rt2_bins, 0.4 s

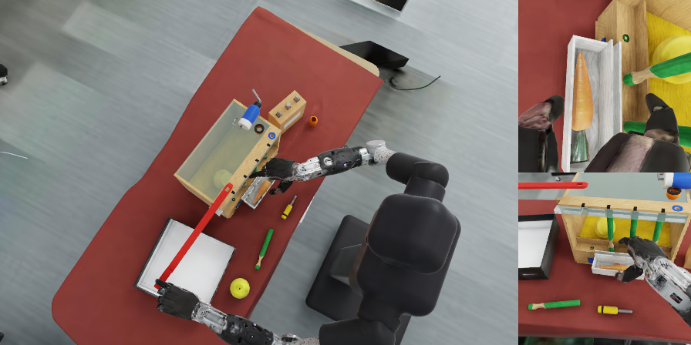R 433 -63 88, 51 41 -76, 86 -16 49, 80, tips 20 -12 140, 25 91 145, 4 36 87, -12 31 84, -31 30 83. L 558 346 264, 85 -18 -50, 50 -5 87, 17, tips 14 22 140, 12 64 144, 15 37 84, 30 31 80, 47 27 75. Camera 324 192 1409, 10 -21 -97, -91 -42 0

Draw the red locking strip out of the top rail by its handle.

0 128 128 128 128 128 128 41 128 128 128 128 128 128 128 128 128 128 128 128 128 128 128 112 44 127 130 129 128 255 128 128 128 128 128 128 128 128 128 128 128 128 128 128 128
